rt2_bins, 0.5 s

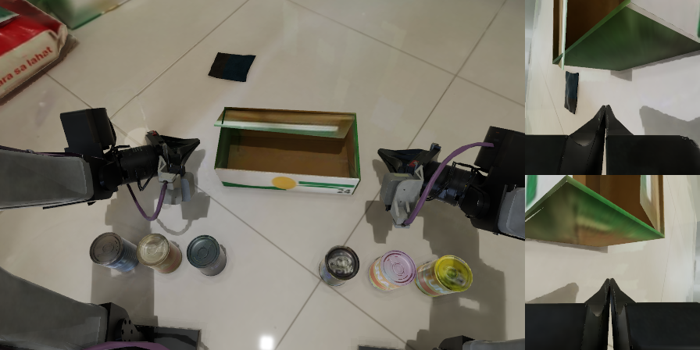R 357 -176 67, 50 80 -34, 56 1 83, 0. L 361 183 65, 50 -80 -34, -56 0 -83, 0. Camera 50 4 577, 44 7 -90, 8 -100 -4

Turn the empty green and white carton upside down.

0 126 156 114 128 128 127 255 127 101 115 128 129 128 255
